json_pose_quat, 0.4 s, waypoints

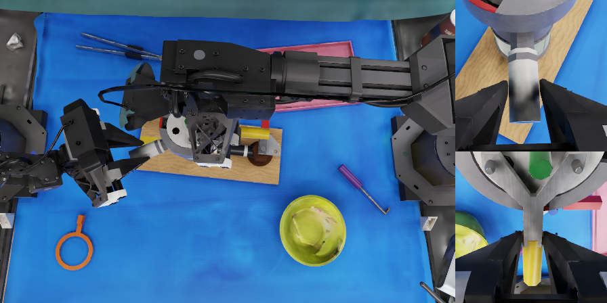R 10 -15 187, -2 -30 -96, 100 -9 1, 16. L -19 143 139, 28 -68 -68, -92 -38 0, 24. Camera -129 7 668, 21 -3 -98, 1 -100 3
{"right": {"position": [0.010, -0.015, 0.187], "rotation": [0.104, 0.731, 0.665, -0.107], "gripper": 0.016}, "left": {"position": [-0.019, 0.143, 0.139], "rotation": [0.223, 0.760, -0.510, 0.335], "gripper": 0.024}}

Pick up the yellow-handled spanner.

{"right": {"position": [0.028, -0.013, 0.184], "rotation": [0.120, 0.670, 0.725, -0.105], "gripper": 0.000}, "left": {"gripper": 0.000}}
